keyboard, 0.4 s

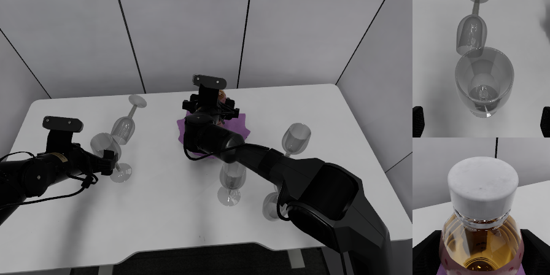R 24 511 485, 18 48 86, 98 1 -20, 64. L -274 517 308, 7 76 64, 99 0 -11, 99. Camera 702, 0 82 57, 100 0 0

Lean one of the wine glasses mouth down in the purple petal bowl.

R> f26 i1 x41 L> d6 f38 w33
